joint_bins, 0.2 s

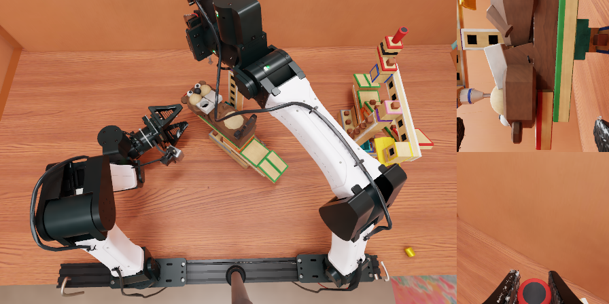R joints 34 117 121 -20 -1 0, 508 95 378, 79 54 -28, 56 -83 0, 18. L joints 9 111 35 75 64 90, 398 157 150, 57 -82 0, -1 0 -100, 96. Camera 60 34 796, 34 -1 -94, -3 -100 0

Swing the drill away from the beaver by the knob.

128 128 128 128 128 128 38 128 128 128 128 128 128 255
